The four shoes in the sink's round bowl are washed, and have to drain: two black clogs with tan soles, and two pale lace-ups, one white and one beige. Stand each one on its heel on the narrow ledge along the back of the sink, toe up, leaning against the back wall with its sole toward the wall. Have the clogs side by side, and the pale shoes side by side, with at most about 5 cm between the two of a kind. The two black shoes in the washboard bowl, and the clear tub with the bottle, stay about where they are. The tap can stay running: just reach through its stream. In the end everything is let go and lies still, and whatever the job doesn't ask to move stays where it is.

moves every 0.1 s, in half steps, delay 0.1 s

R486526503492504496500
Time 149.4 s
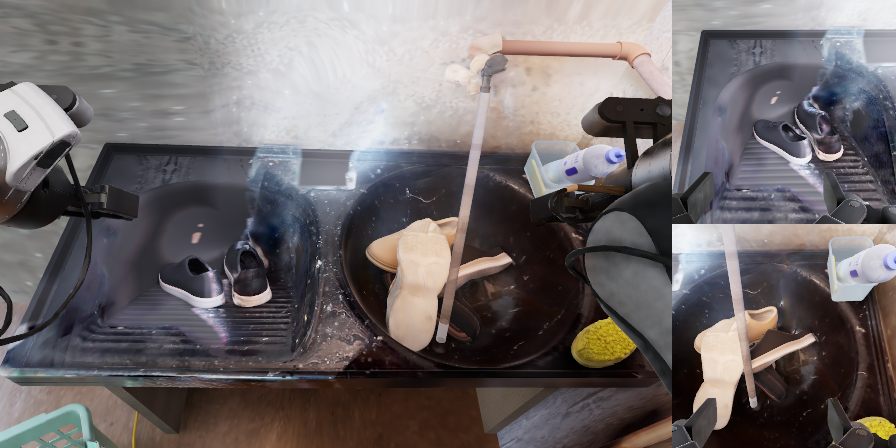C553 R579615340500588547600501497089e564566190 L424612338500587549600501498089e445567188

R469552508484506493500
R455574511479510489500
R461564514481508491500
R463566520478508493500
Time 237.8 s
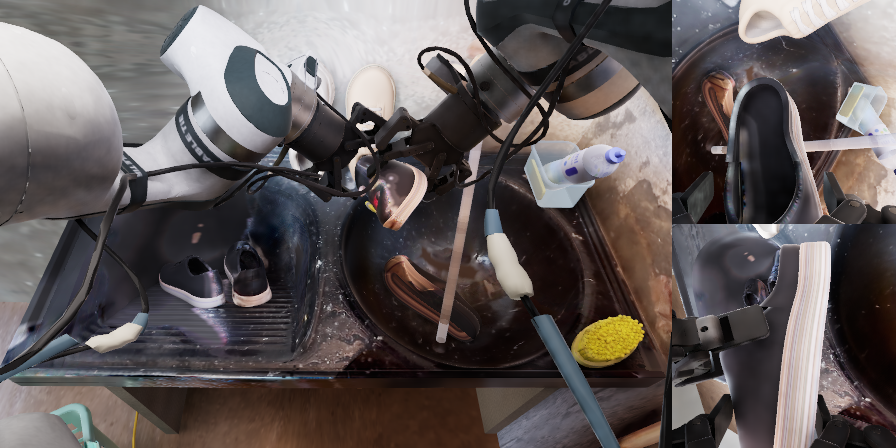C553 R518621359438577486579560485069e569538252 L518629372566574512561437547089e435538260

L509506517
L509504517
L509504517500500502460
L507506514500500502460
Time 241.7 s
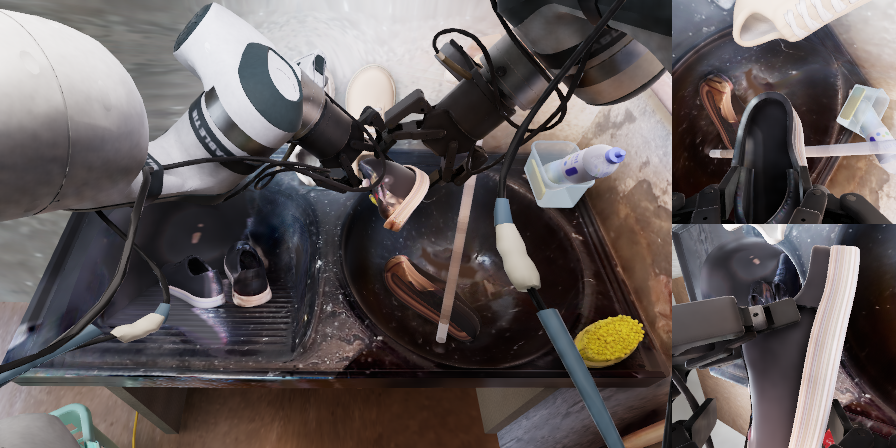C553 R523613360436576488577562485090e570538252 L520630375565575512562438547052e439539263

R558448508 L496498500
R566484510506496498500 L496498500
R573522511512492503500 L496498500
R583552511516490505500 L496498500
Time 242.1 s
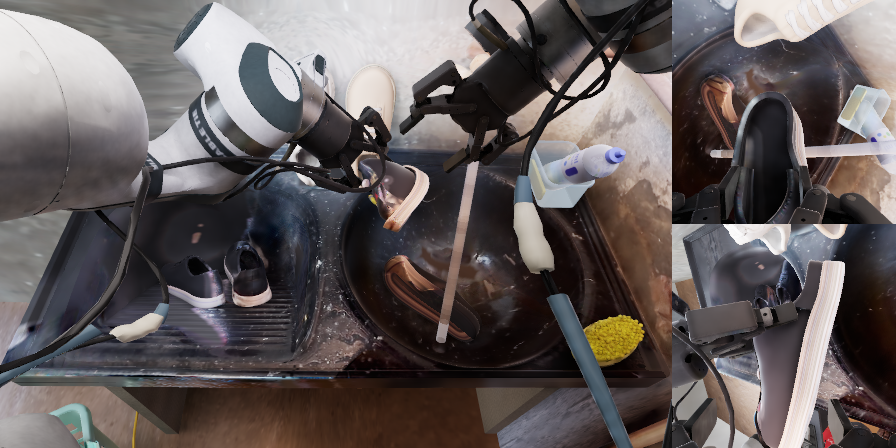C553 R531606363435575490576563486090e570538252 L520631375565575512563438547052e439539263

R566554506512488505500 L496498500
R556570505514486503500 L486504503498490496490
R546582507518484501500 L476510507497480492490
R546594509522482501500 L467518510495472488490
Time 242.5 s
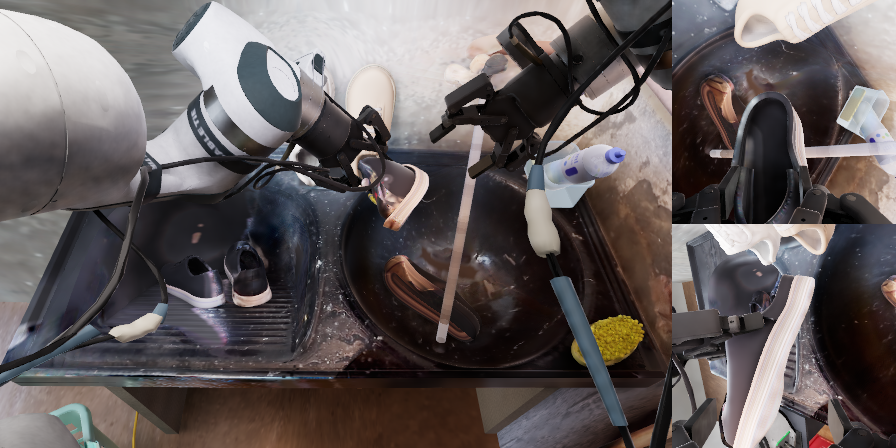C553 R541613363433574491575566493090e571538253 L519630375565575513561438550052e438538262

R537582510520486501500 L474516506497476490490
R535588512522484499500 L472520502495474488490
R533592514524482497500 L470520502495472488490
R533602516526480496500 L466522504495466486490
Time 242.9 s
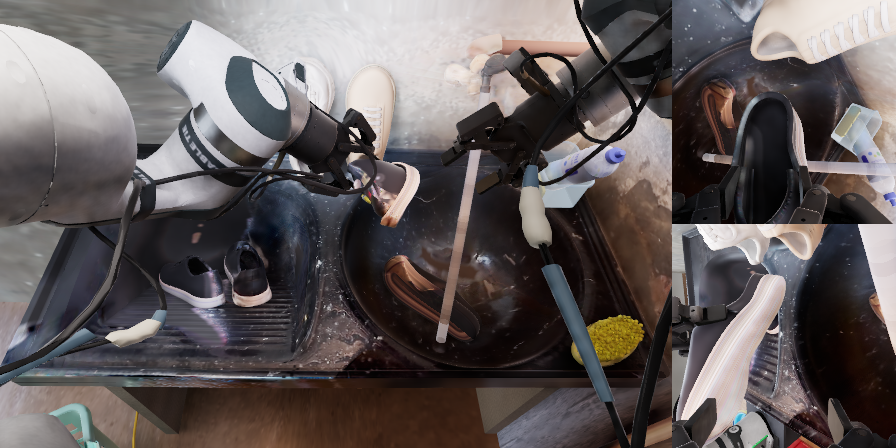C553 R547623364434574493574567504090e571538257 L515633377567572519551437558052e437538262

R525588514520484497500 L470518500497474490490
R523592513520482495500 L468516500495472490490
R521598515520480493500 L464516500495470488490
R521608515525476490500 L460518502493466486490
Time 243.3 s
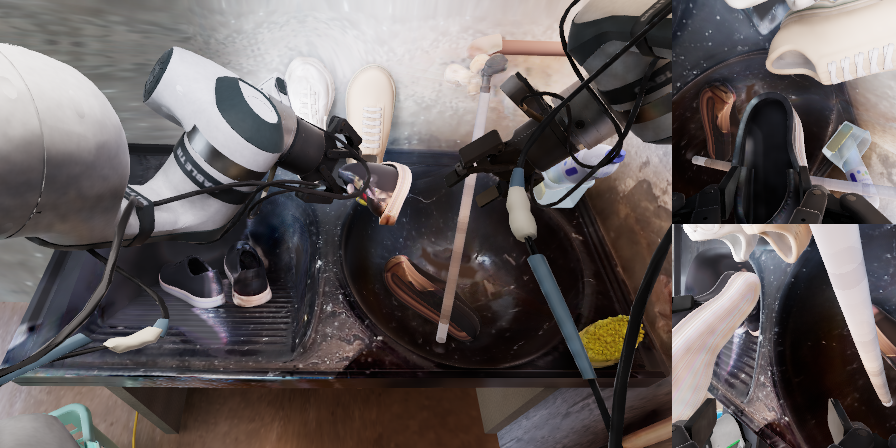C553 R550635366435576494575565516090e571538261 L511636378567569526540437567052e435538260

R517592513521480491500 L466516500495474490490
R513594513519478489500 L464516500495474490490
R511598515519476487500 L462514502495472490490
R509608517521474485500 L456514503493468488490
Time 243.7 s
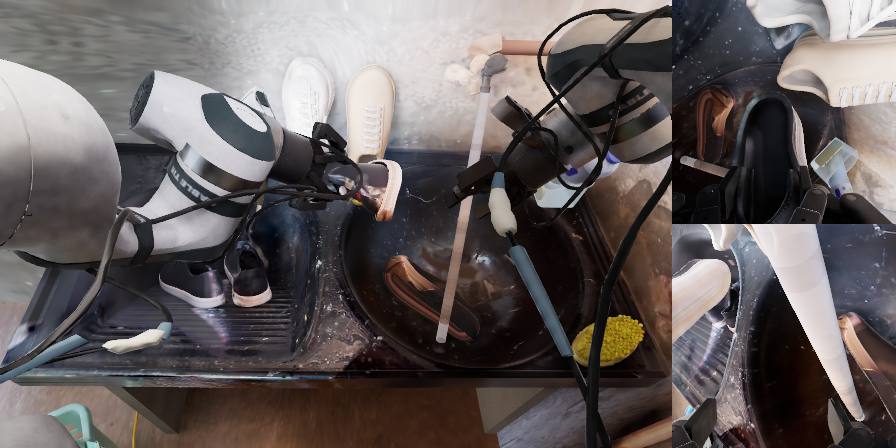C553 R553646367439579495575560527090e569539267 L506638378567567532527438573052e434538259

R505592512517478489500 L464512500495474490490
R501596512515476487500 L462512500495472490490
R503600514515472485500 L460510502495470490490
R503610516517468483500 L456512503493468490490
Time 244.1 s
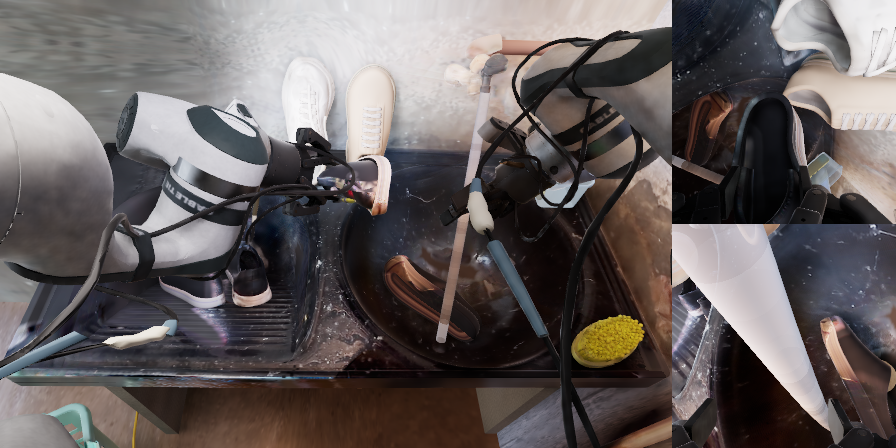C553 R554658369444583494575554538090e567541274 L501640379566565539513440579052e432538258

R501592514513474487500 L462510502495474492490
R501596514511472485500 L462508502493474492490
R503600518511470485500 L460508504493472490490
R503606524511468483500 L456508505491468487490
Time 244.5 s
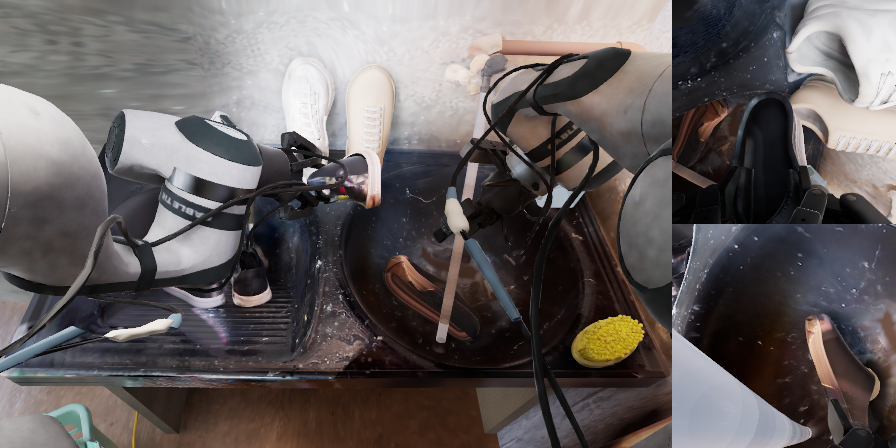C553 R554670370450586491573548549090e564543281 L497641379564563544500443582052e431538258

R503590522509472487500 L462508504493474490490
R503594524507470486500 L460506504493474492490
R504598526505468484500 L460506506493472490490
R506606530505464484500 L455506507491468489490
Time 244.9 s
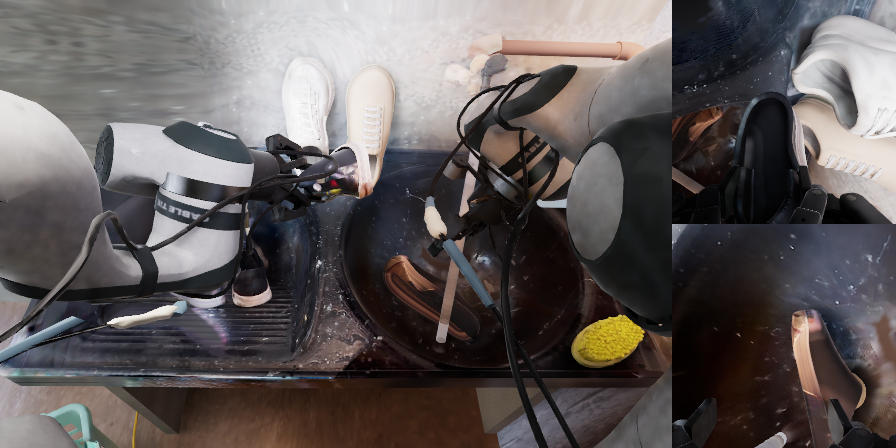C553 R554682372456589487569543558090e561547290 L492642381561562549487447584052e431538257

R506590526505470486500 L462506506493474492490
R509596523501470486500 L462504506493474492490
R511600521499468486500 L459504510493472490490
R511608523497466486500 L455504511491468487490
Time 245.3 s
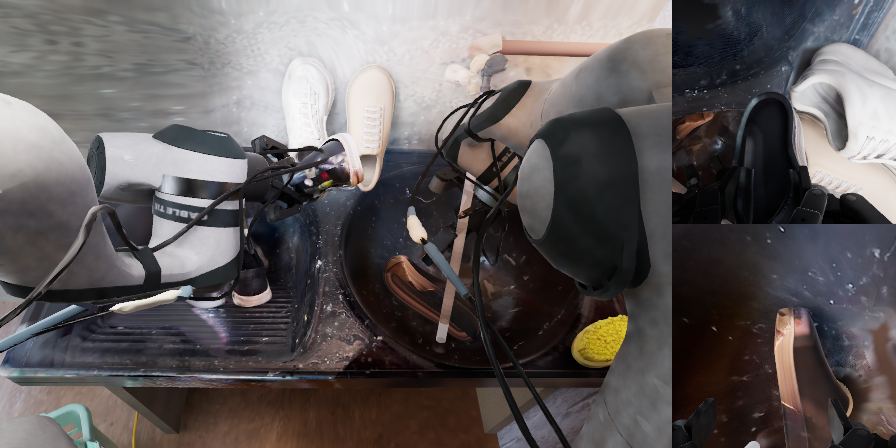C553 R553693374462591482565540565090e558553299 L488642382558561554473452584052e430538257

R511592521499470488500 L463504508493474492490
R511568517500478492500 L457504513491468489490
R511542513502484494500 L451502519487460485490
R511522509502488496500 L442502526485452483490
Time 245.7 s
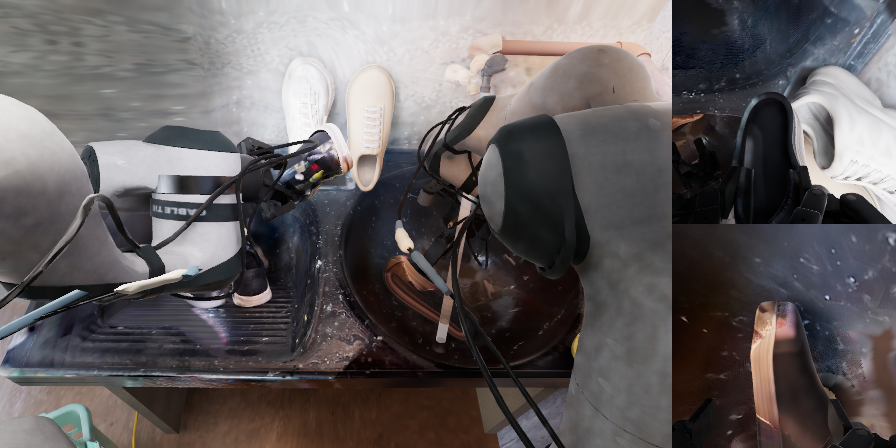C553 R553704375467591477561540569090e555559306 L483643383554560558458459581052e430538257

R510512507504488496500 L440500534485448481490
R510510505504488496500 L441500542485448481490
R510512501502490496500 L443504549485448483490
R508512500502492498500 L445510555483446483490
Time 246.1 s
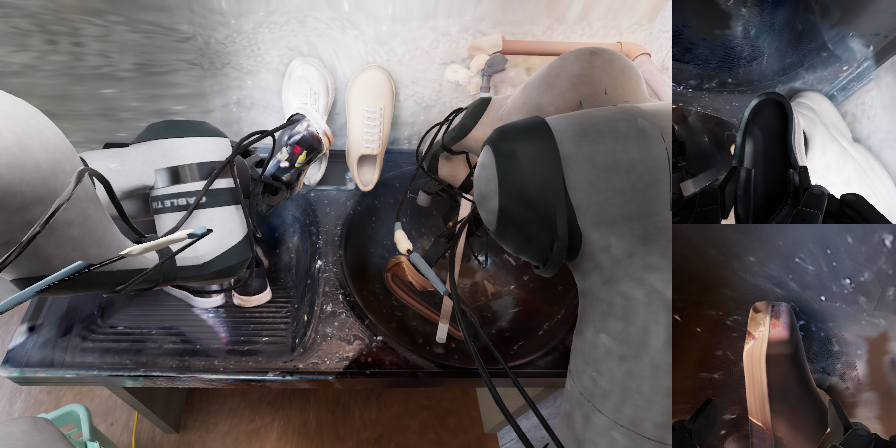C553 R554704376468592476559539571090e555560308 L475641387547559566435472571052e431538257

R504512500 L446516559483446485490
R502508502 L450522563483444487490
R502504502 L452524565483444487490
L454528569485444489490
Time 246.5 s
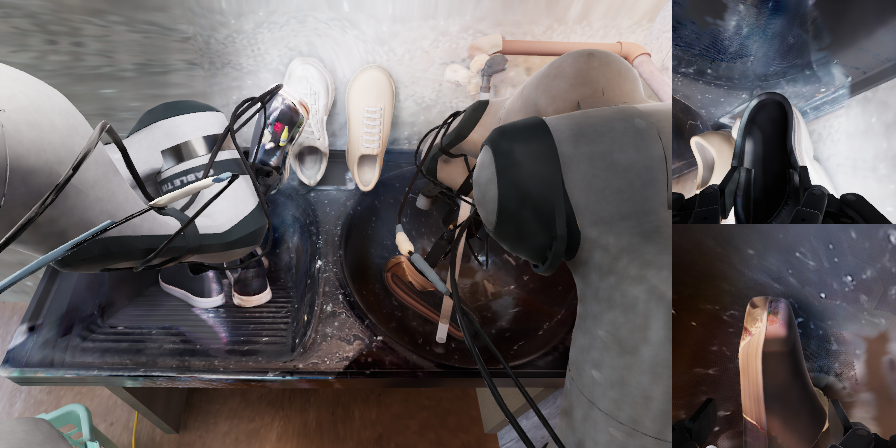C553 R555705376469592476558538572090e555561308 L469641394536560572416486553052e435539261

L458530572485444489490
L461534574485444491490
L466536572484450493490
L474536561486460497490
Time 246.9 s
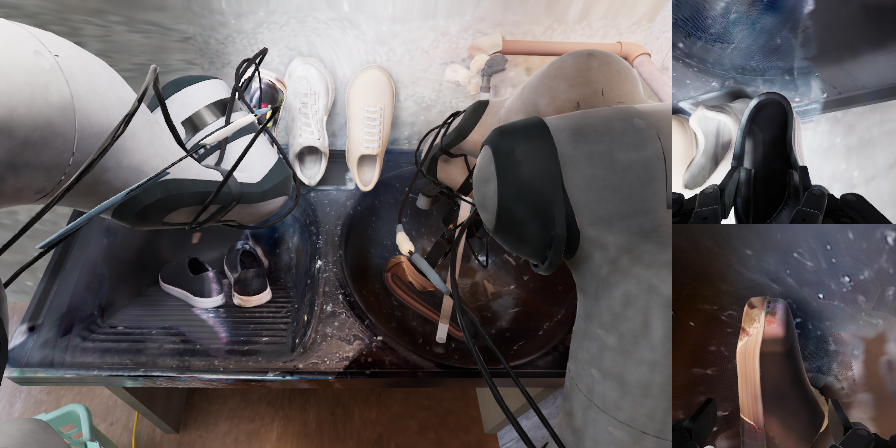C553 R555705377469592476558538572090e555561308 L463642402522561576405498530052e442540268

L479538553488468501490
L483538543490472501490
L486534537492476503490
L484530533492480503490
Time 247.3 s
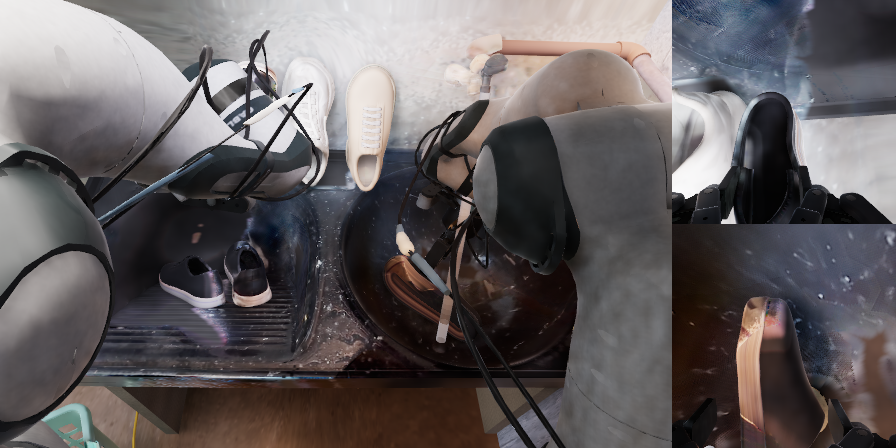C553 R555705377469592476558538572090e555561308 L462645408514563576401502516052e448542275

L486528529494484506490
L488526525494484506490
L489526523494484504490
L489526521494486506490
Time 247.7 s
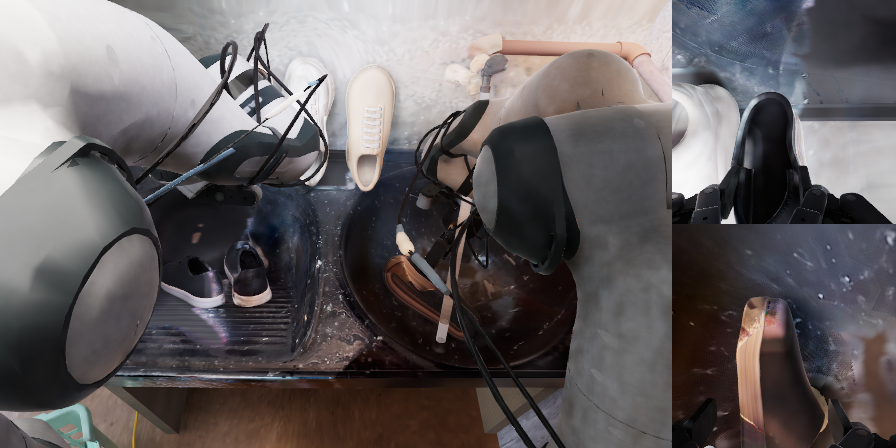C553 R555705377469592476558538572090e555561308 L460646412510564576400504509052e452544279

L493524516494490506490
L495522510494494506490
L496520506494496506490
L496520502494496506490e525512514
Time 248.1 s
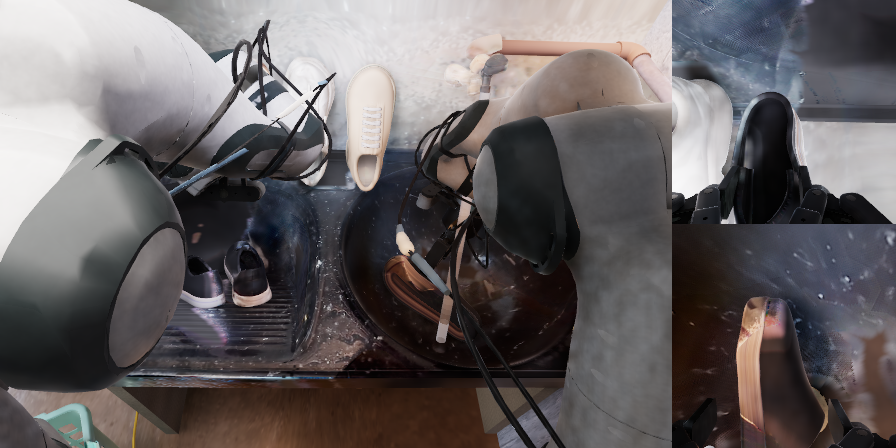C553 R555705377469592476558538572090e555561308 L460647414508564576400504506052e454545281

L494518502494496508490e525510512
L496520500496498508490
L500520500496500508490
L498512502
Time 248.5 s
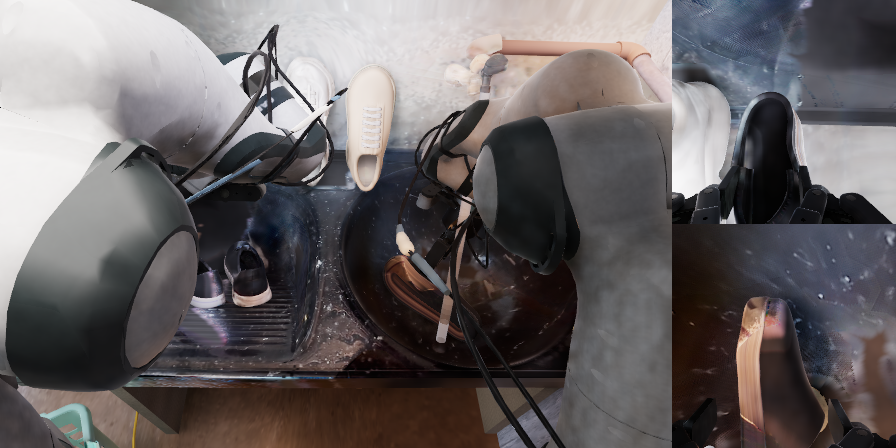C553 R555705377469592476558538572090e555561308 L460648413506566575400503505052e455546282

L496504504
hold
L500496500
L500496498
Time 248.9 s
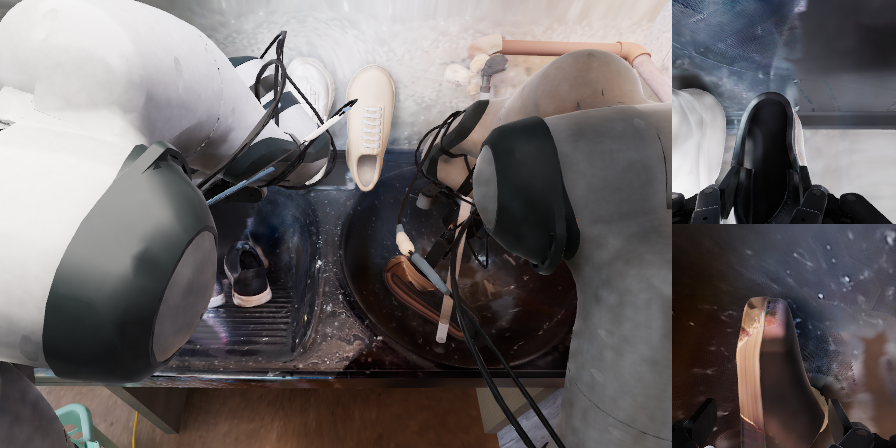C553 R555705377469592476558538572090e555561308 L459649414504566575400501505052e457547283

L500498498
L500498496
L502498496
L502498496
L502498496
L502498496
L502498496
L502498496
L500498496
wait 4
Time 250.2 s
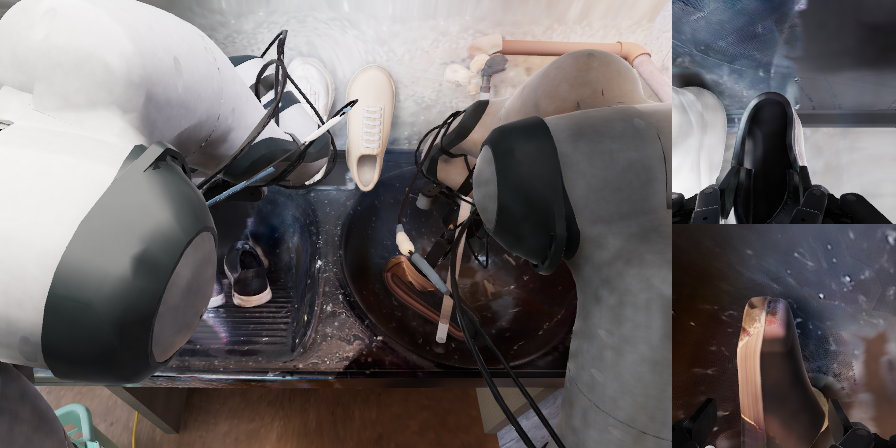C553 R555705377469592476558538572090e555561308 L459649414505566575400501505052e457547283

hold
hold
hold
hold
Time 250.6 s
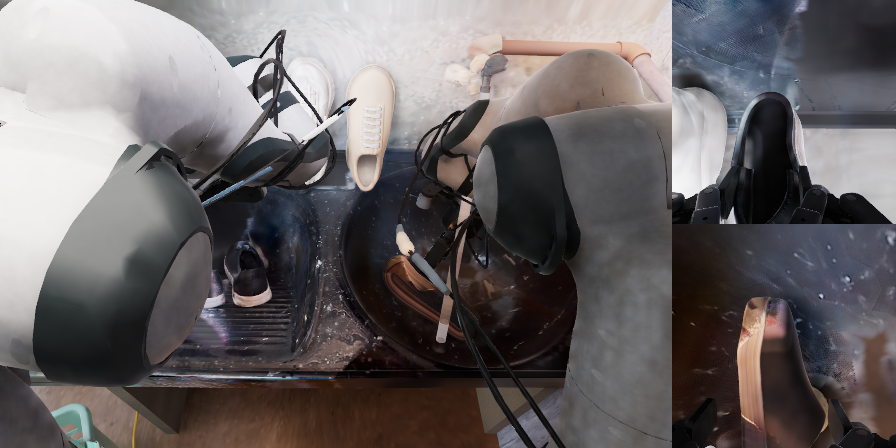C553 R555705377469592476558538572090e555561308 L459649414505566575400501505052e456546282

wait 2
R498514496502500498500 L500506506496502500490
R498514498 L499504510494504498490
R496526496 L497510512490504497490
R498522502 L493502518492504496490
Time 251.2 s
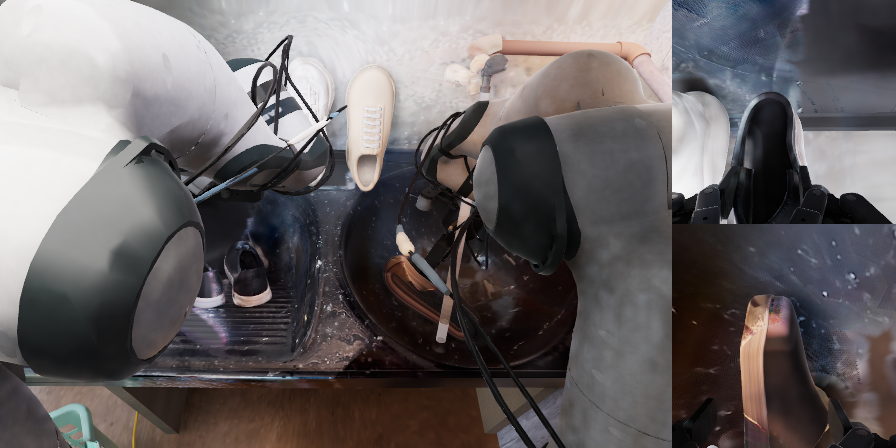C553 R554706375469592475558539572090e555561308 L460650414507568573400501508052e454546284

R492546500506502498500 L491506517492502496490
R494542504506502498500 L493508516492502496490
R498538506 L495508510490500495490
R496550504 L497514512486502493490e384528557
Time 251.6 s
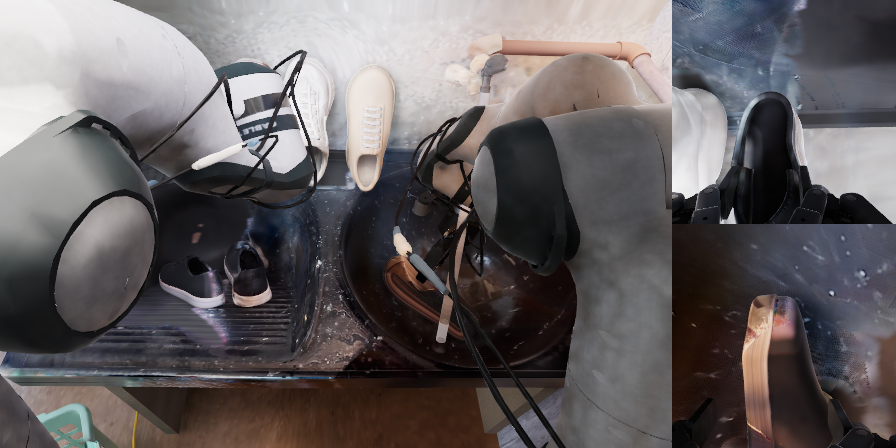C553 R552709373468592476559539571090e555561309 L459649417509570571401502511052e446547287

R498548506504498496500 L497518512486502493490e390532561
R496558504504498498500 L497522516488500493490e408532558
R496562504504496498500 L495520524493500492490e431530554
R496562504506496498500 L494518528495498492490
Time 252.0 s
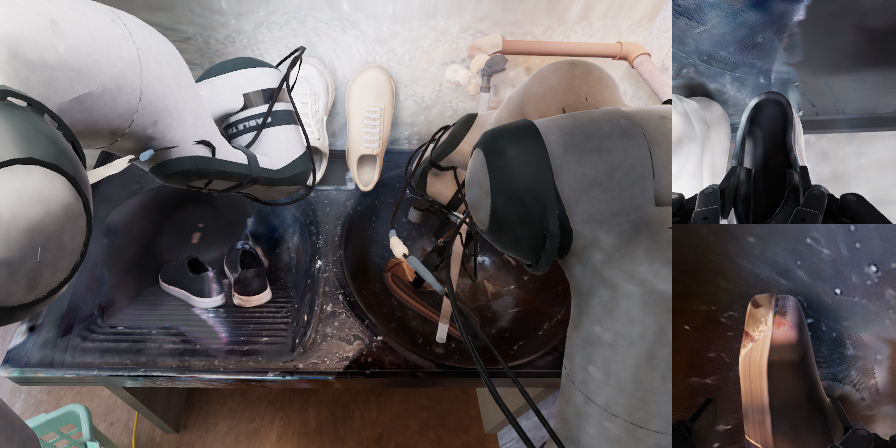C553 R550713372469592476559539571090e554563310 L459649416510573568401502513052e438547289

R498558506506496498500 L499520522497496492490
R500550506506496498500 L505520514496496494490
R498542502 L507520512496496494490
R496536498 L505524512496496494490
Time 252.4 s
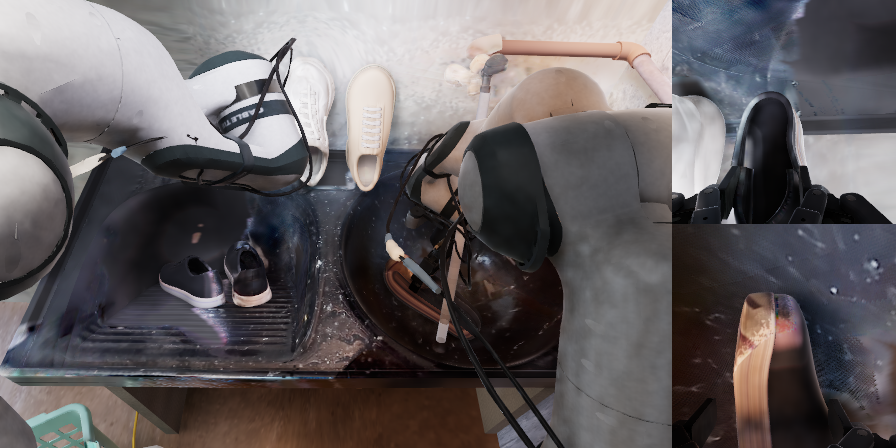C553 R550717373470593478560537571090e553565312 L459651417511573568401503513052e435549291

R496534498 L501526512496496494490
R498534498 L501530514496496494490
R498534498 L501530514498496494490
R498534498 L503530514498496492490
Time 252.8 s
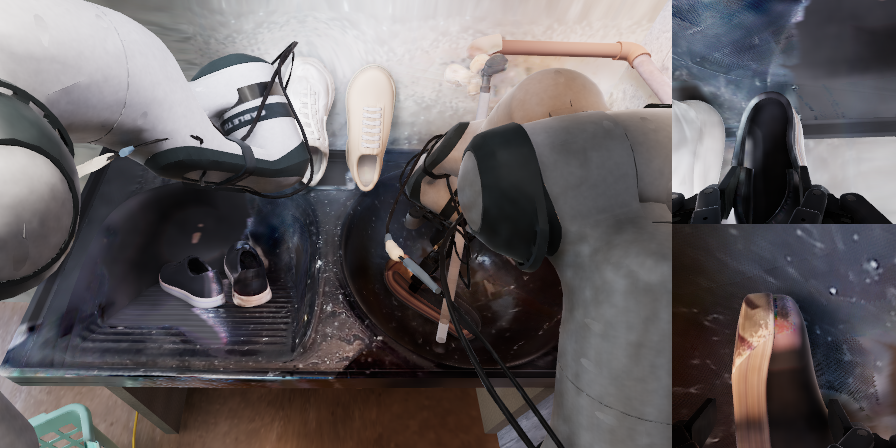C553 R550717373470593478560537571090e553565312 L458653417510574567401502513052e436549292

R498534498 L505524512498496492490
R498534498 L505518508498496492490
R498534498 L503516508498498492490
R498534498 L503514508498498494490
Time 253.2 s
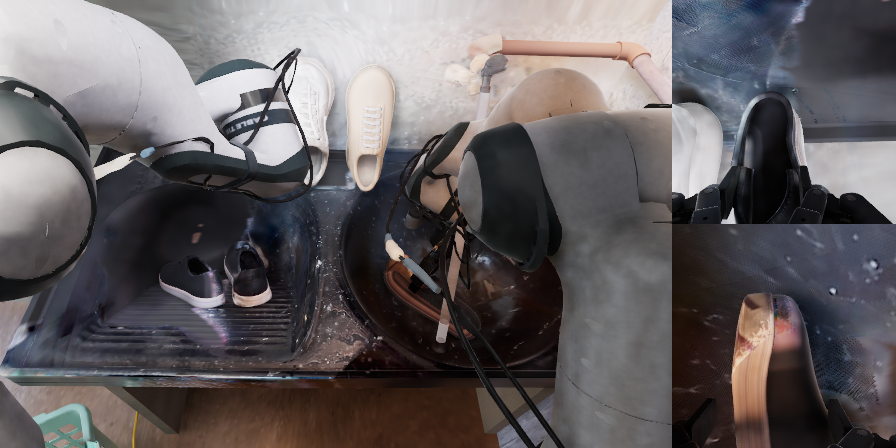C553 R550717373470593478560537571090e553565312 L459654417510574567401502512052e438549292

R498534498 L503514508498498494490
R498532498 L503514508498498494490
R498532498 L503514508498498494490
R498532498 L502512508
R498532498 L500506508
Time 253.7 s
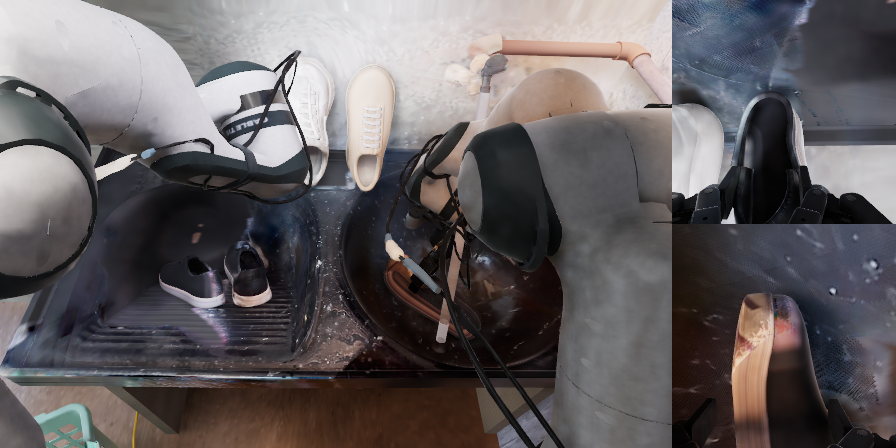C553 R550717373470593478560537571090e553565312 L459655417511574567401504512052e437550293

R498532498 L500506506
R498532498 L500506506
R498532498 L502506506
R498532498 L502506506
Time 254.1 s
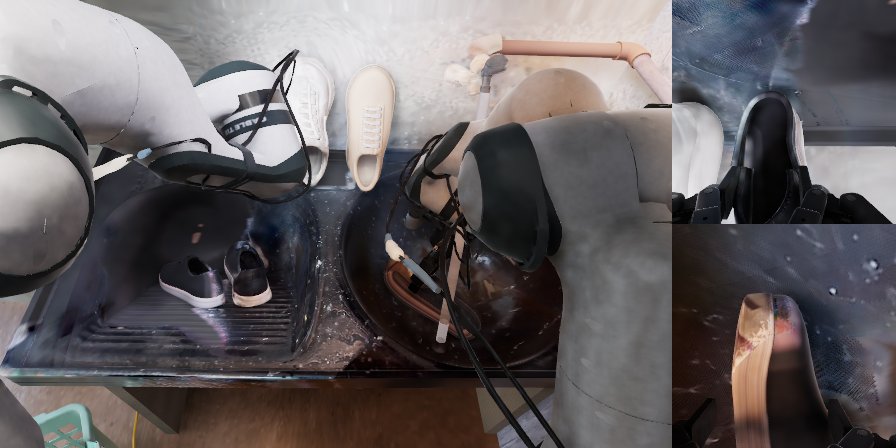C553 R550717373470593478560536571090e554565312 L459655417511574567401505511052e437550293

R498532498 L502506506
R506518504498494504500 L502506506
R513502513496494506500 L502506506
R513504513496494506500 L502506506
R513510513498494504500 L502506504
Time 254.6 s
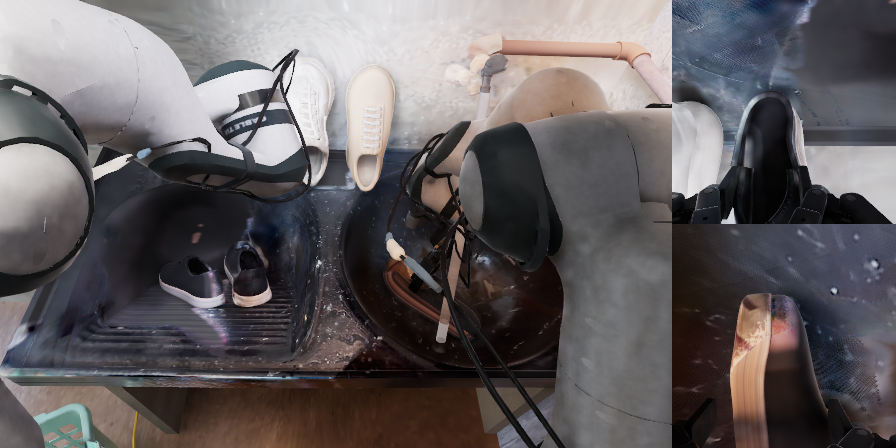C553 R550716373468592477560539570090e554565312 L459655418511574567401505511052e437550293

R511520511500492500500 L502506504
R506528506500492500500 L502508504
R502532506500492500500 L502508504
R502536506502492500500 L502508504
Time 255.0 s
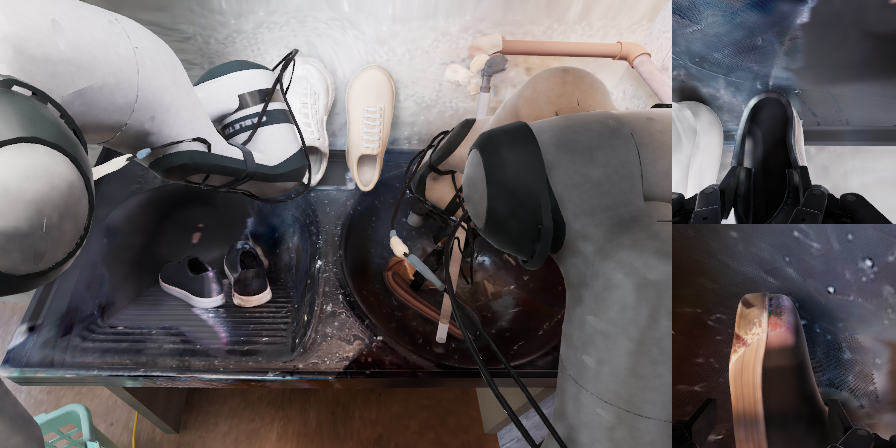C553 R550716373467591476560540570090e555565312 L459655418511574567401505511052e437550293

R502538508502492500500 L502506504
R500538506502492500500 L502508504
R500538506502494500500 L502508504
R500536506502494500500 L502506504
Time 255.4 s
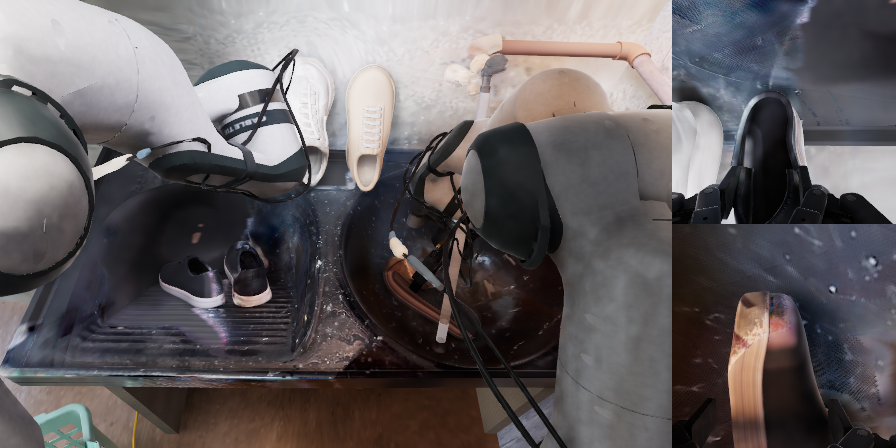C553 R550717373467592476559539570090e555566313 L459655418511574567401505511052e437550293

R500534504502494500500 L502508504
R502532506502494500500 L502508504
R502530506502494500500 L502508504
R502528506 L502508504
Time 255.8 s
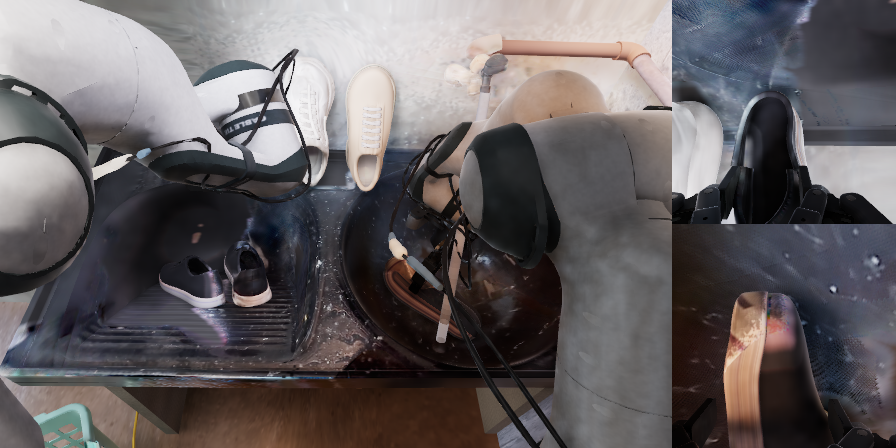C553 R550719373468592476558539571090e554567314 L459655418511574567401505511052e437550293

R504520506 L502508504
R503510508 L502506504
R503498510 L502508504
R503490512 L502508504
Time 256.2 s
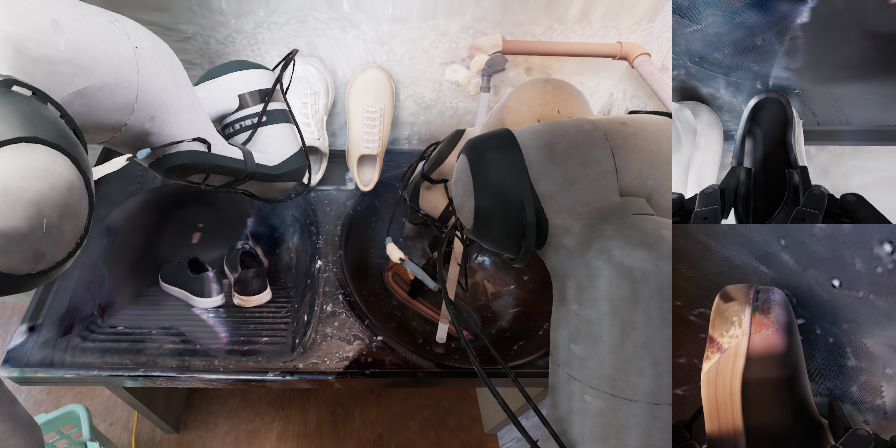C553 R550723373468591475557539572090e554569316 L459655418511574567401505511052e437550293

R502488508 L502508504
R502490502 L502508504
R500492498 L502508504
R500492496 L502508504
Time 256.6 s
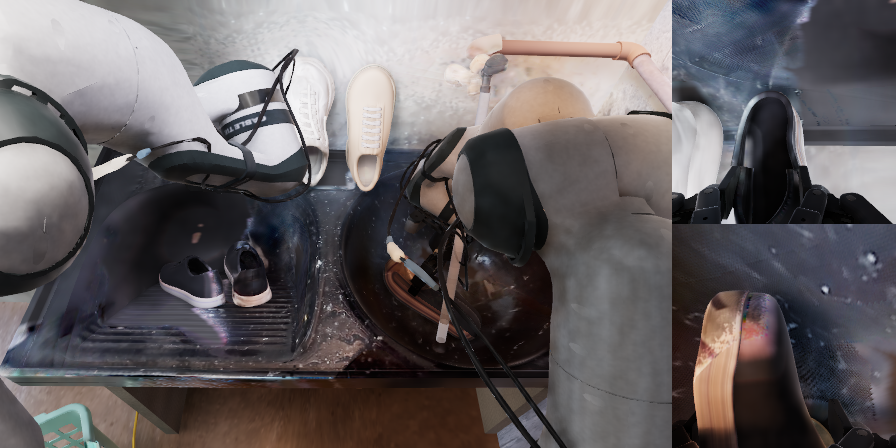C553 R551722374468592476557539572090e554570316 L459655418511574567401505511052e437550293

R498492496 L502508504
R498494494 L502508504
R498494494 L502508504
R500496492 L502508504
R500498492 L502508504
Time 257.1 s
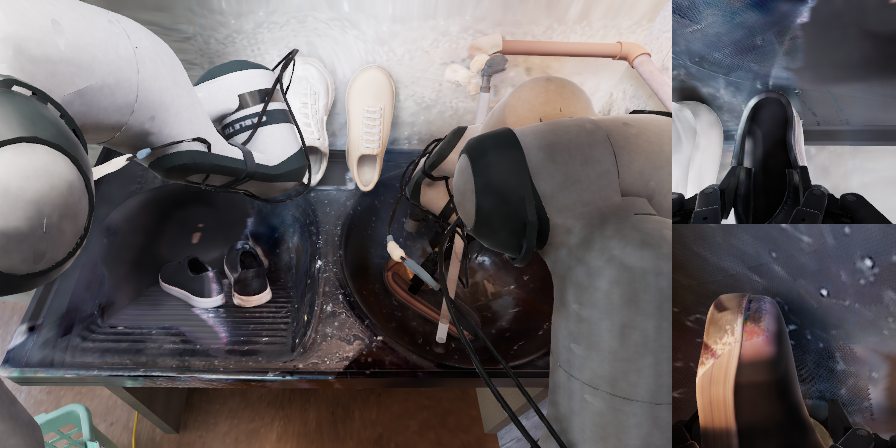C553 R551721374468592476557538572090e554569315 L459655418511574567401505511052e437550293

R500498492 L502508504
R500500494 L502508504
L502508504
L502508504
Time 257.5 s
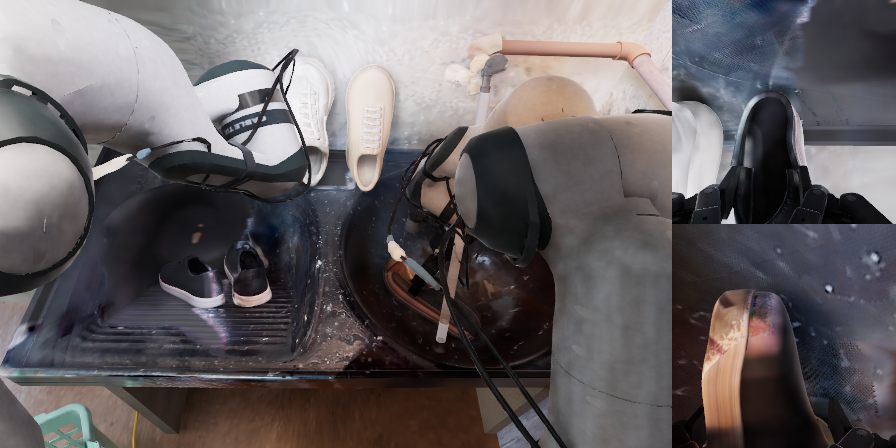C553 R551721373468592476557539572090e554569315 L459655418511574567401505511052e437550293

L502508504
L502508504
L502508504
R500500502500500500460 L502508504500500500532
R500500502500500500460 L502508504500500500532
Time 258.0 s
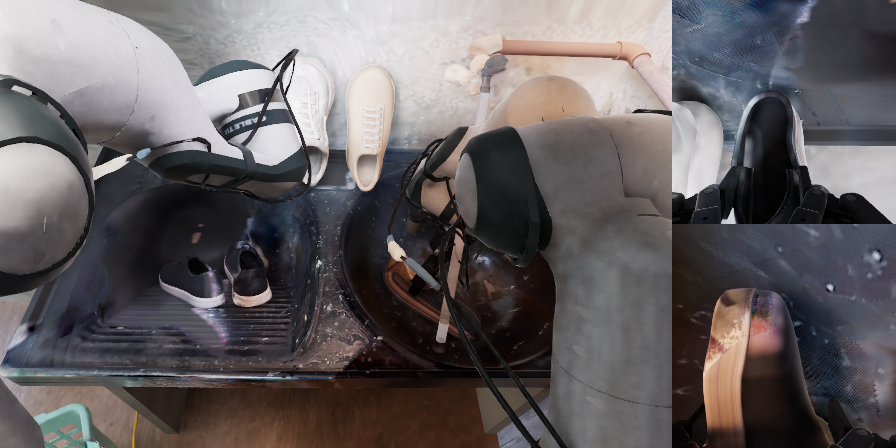C553 R551721373468592476557539572087e554569315 L459655418511574567401505511052e437550293

R500500502500500500460 L502508504500500500532
R500502500500500500460 L500506500500500500524
R500504498498500500460 L502502498500500500514
R500504498498500500460 L502498496500500502505
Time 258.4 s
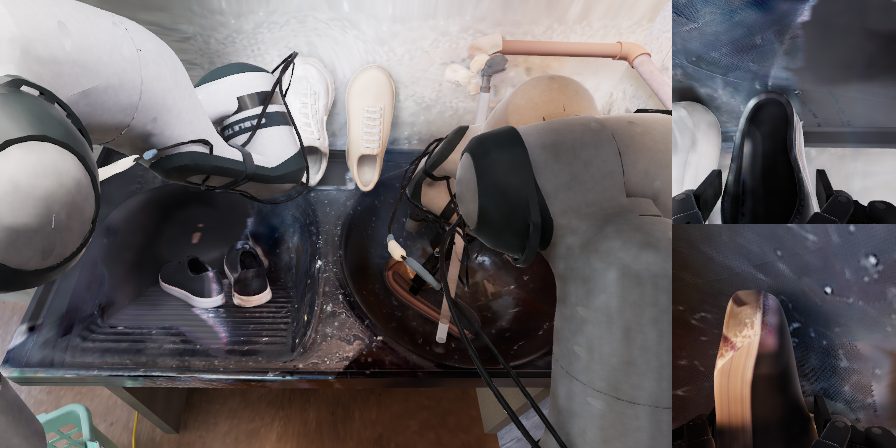C553 R551721374468592477558539572070e554568315 L459656419512573567401506512084e437550294

R500504498498500500460 L500494496
R500504498 L498494496
R500504498 L496494496
R500504498 L494494496
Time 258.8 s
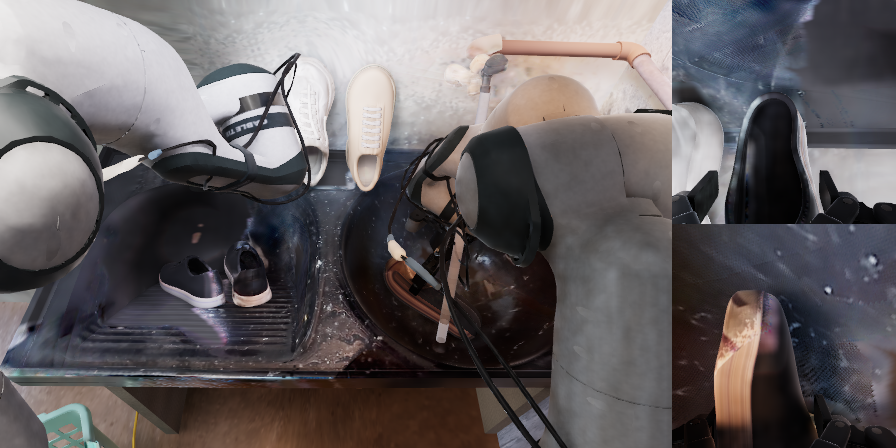C553 R551721374468592477558539572070e554568315 L459656419512573567401506512083e438550294

R500504498 L494496496
R500504498 L496496496
R500504498 L498496496
R504474500 L495476478
R506442502 L494456460
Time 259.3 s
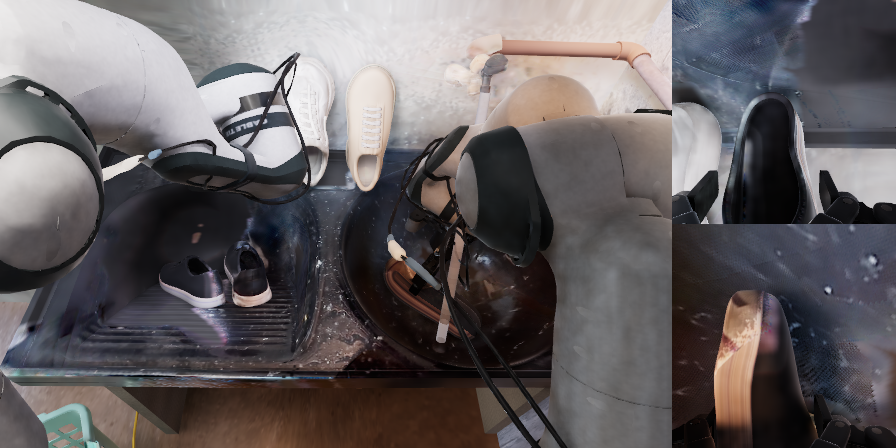C553 R551721374468592477558539572070e554568314 L459656418511574567401505511083e437550293

R510412505 L491440443
R511384513 L486432433
R509396515 L485452445
R503422510 L490474463
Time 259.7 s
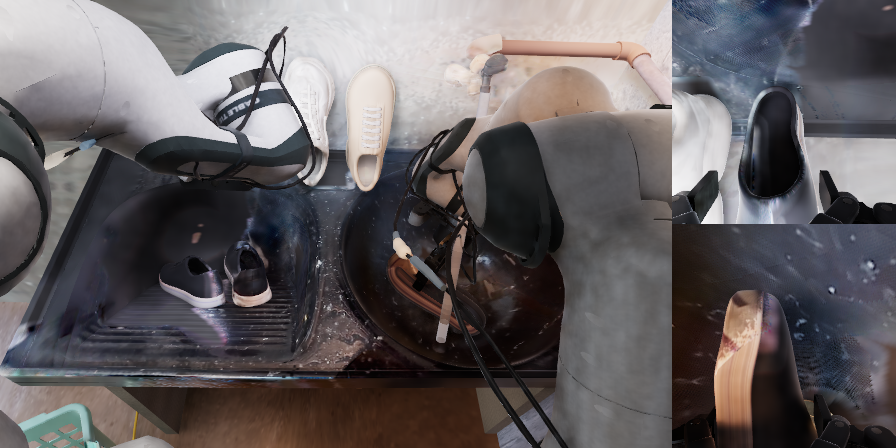C553 R552712375468591475557540572070e555565312 L458646412511573567401506510083e433547288

R502452502 L495496478
R502472494 L501506484
R502480494 L503508486
R502480496 L503506490
